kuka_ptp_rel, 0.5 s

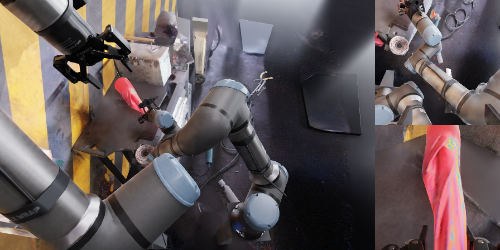R joints -35 -127 -112 17 74 13, 579 223 958, 63 44 -64, 57 -82 0, 45. L joints -51 -72 -48 -157 71 28, 241 163 1530, 11 -33 -94, 19 -92 34, 87. Camera -126 5 1850, 57 -2 -82, -6 -100 -2

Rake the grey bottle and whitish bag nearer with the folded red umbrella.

R: PTP_REL {A1 -0.06, A2 -0.51, A3 0.03, A4 0.48, A5 0.05, A6 -0.04}
R: GRIP(6.3)
